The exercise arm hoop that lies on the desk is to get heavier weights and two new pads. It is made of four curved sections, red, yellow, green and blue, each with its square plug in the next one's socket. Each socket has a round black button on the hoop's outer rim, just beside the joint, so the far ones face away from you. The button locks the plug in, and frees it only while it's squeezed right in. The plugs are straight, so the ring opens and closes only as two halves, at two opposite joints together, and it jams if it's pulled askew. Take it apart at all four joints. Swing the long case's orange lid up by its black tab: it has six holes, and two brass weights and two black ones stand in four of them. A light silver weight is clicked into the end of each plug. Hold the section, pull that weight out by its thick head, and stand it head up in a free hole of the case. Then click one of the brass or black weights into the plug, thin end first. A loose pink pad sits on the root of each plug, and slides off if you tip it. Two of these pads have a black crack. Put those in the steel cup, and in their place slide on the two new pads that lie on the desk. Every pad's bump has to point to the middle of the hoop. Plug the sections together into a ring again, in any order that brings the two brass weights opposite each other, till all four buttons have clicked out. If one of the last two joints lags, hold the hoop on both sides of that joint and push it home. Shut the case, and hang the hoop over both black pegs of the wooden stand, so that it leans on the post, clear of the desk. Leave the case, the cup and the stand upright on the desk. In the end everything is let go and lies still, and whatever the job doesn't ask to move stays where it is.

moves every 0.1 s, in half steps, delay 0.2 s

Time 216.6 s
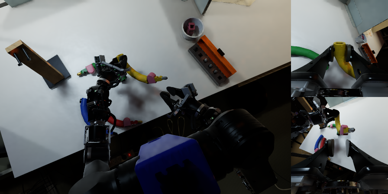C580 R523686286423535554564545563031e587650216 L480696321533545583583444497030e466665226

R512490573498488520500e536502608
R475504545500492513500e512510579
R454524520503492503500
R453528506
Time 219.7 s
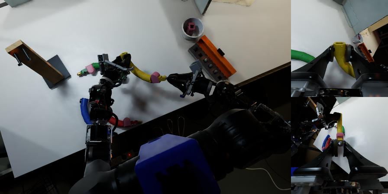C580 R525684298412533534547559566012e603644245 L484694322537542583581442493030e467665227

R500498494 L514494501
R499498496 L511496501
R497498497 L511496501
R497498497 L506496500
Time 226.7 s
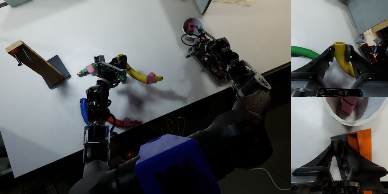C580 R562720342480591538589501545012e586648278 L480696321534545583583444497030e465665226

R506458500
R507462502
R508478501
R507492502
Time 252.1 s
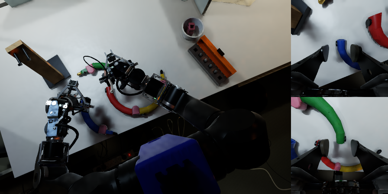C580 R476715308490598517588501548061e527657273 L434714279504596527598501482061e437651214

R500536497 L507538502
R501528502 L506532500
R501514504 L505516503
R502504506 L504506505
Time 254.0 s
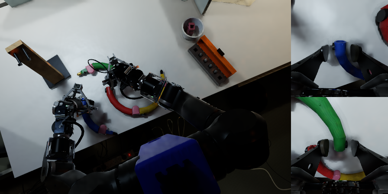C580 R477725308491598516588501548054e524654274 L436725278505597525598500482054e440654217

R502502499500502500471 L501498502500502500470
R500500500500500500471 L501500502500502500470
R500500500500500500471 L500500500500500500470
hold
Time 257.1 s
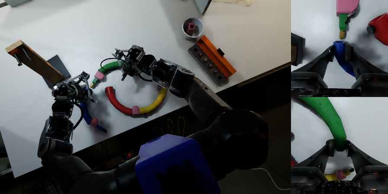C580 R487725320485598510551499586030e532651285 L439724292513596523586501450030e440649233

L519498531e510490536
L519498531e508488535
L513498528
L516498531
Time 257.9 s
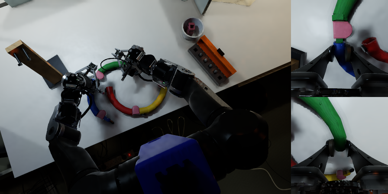C580 R487725320485598510551499586030e532651285 L446724301513597522587500450030e445648244

L508496512
L506496508
L506496508
L506496508
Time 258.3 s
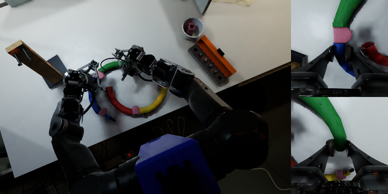C580 R487725320485598510551499586030e532651285 L447725303512597522587500450030e447648246

L505496506
L505496506
L505498506
L505498506
L504498505
L503498503
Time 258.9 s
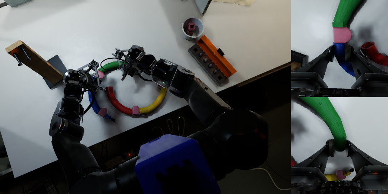C580 R487725320485598510551499586030e532651285 L447725303512597522586501449030e447648247

L503498503
L503498503
L503498503
hold
L503498503
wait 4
L503500500500502500532
L503498500500502500532
L502500499498502501526
L486512483494500505507
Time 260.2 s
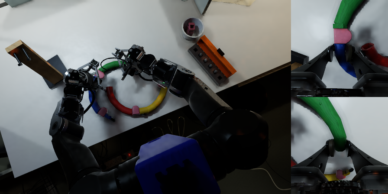C580 R487725320485598510551498586030e532651285 L448723305514596524586500449044e447648247

L483514480494498505500
L487510485495498504500
L492506491
L495504494
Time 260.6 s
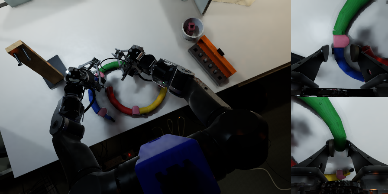C580 R487725320485598510550499586030e532651285 L449723306514596524586500448060e448647248

L495504494
L496502495
L497502497
hold
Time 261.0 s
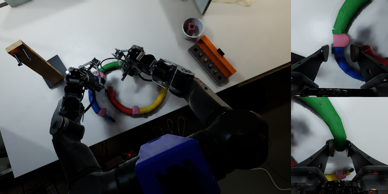C580 R487725320485598510550499586030e532651285 L449723305514596523586500448060e448647248

hold
hold
L500472500
L500446500
L512446495503486497500
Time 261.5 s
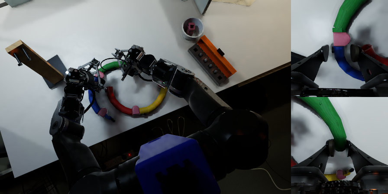C580 R487725320485598510550499586030e532651285 L448724305514596523586500449060e447647247

L520464486503472500500
L544484465502452499500
L559494453500438497500
L568498448499438493500
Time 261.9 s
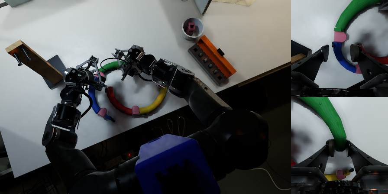C580 R487725320485598510550499586030e532651285 L450714303507596525593503463060e443649239

L565500450499442493500
L548500467500460497500
L539500478499476496500
L525498492502490496500
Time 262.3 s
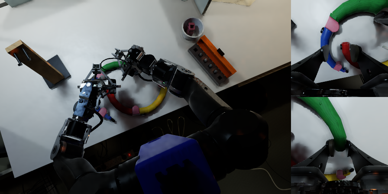C580 R487725320485598510550499586030e532651285 L459713294496596526600502506060e446655230

L513498500
L507500502
L505498503
L504498505
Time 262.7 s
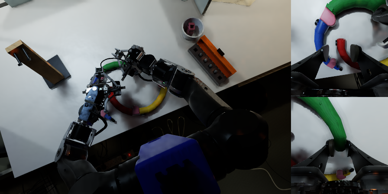C580 R487725320485598510550499586030e532651285 L463713292496597525599501513060e448657228

L505498503
L503498503
hold
hold
hold
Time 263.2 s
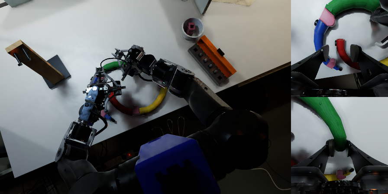C580 R487725320485598510550499586030e532651285 L463713292496597526599500513060e449658228

L501520502
L503540500500504500500
L502550493
L502548490
L502538493
L504532492
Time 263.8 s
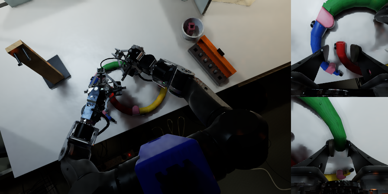C580 R487725320485598510550499586030e532651285 L463719293496596528599501512060e451659228

L503520495
L503510495
L503504497
L502502496
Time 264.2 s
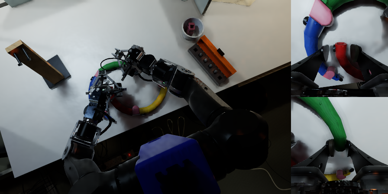C580 R487725320485598510550499586030e532651285 L463724293496596527599501512060e453659229

L500502497
L500502497
L500502497
hold
L499502496497500500460
L500502494497500500460
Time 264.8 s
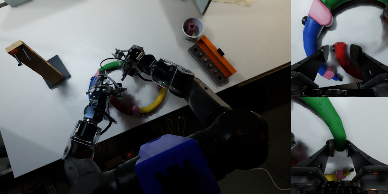C580 R487725320485598510550499586030e532651285 L463724293496596527599500512060e453660229

L500500497500500500460
L499500498500500500470
L499500498500500500470
L499500498500500500470
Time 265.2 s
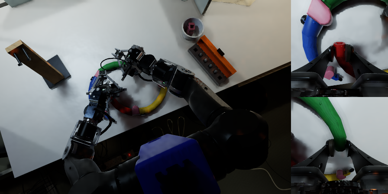C580 R487725320485598510550499586030e532651285 L463724293497596526599500512030e453660229

R499474498
R498450501
R491454505501516504490
R485466510502534506490
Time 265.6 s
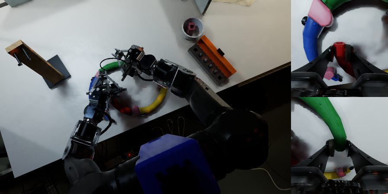C580 R488723319488599510550498587030e533651285 L463724293497596526599500512030e453660229

R491480518504554505490 L502476499
R494488521502566506490 L500454497
R523500533502568506490 L483458486501492502490
R550508547502566506490 L468474475503484500490
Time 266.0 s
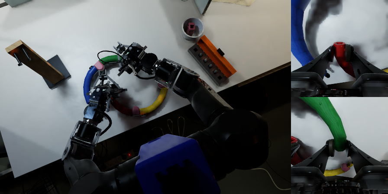C580 R489718322491598515573496569030e536652284 L464722291497597525599500512030e452659227

R580512542498550504490 L454494458503478500490
R598510538497536503490 L454508445499476498490
R575520521497520503490 L470520468499482498490
R543528508500510503490 L483528496500492497490e519512495
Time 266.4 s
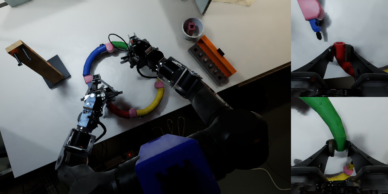C580 R500719328496598517594498535030e538653284 L458719285494597525598501521030e448659222

R512524487 L492518522e521510516
R502516477 L497506537
R504510473 L497502537
R500500500 L500500500500500500490
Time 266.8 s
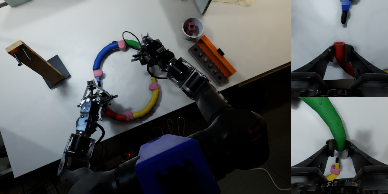C580 R509724329496599517596499528030e544655283 L454724282493597523596501526030e450660218

R500500500 L500500500
R498496504 L498496501
L495492504
L497494503
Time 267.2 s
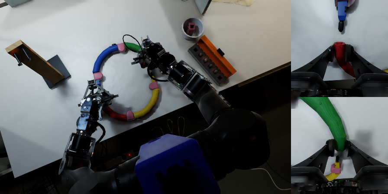C580 R509725327495599516596500529030e545656282 L454724282494597523597500526030e450660219

L498496504
L497496505
L497496505
L497496505
L498496504
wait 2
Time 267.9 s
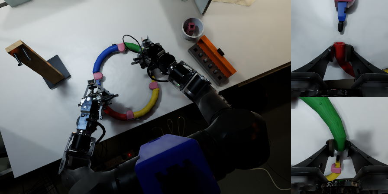C580 R509725326495599516596500529030e546657281 L455724283494597523597500526030e450660219

hold
R498502488 L500500503506500500490
R498502476 L500502503508498501490
R500504466 L500504497
R503506466 L500504494
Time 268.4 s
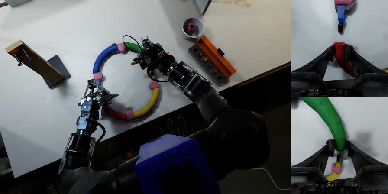C580 R509725326495598517596499529030e546657281 L454724283493597524597500526030e450660219

R505506478 L499502496
R504504489 L499502496
R502502496 L499502496
L500502497
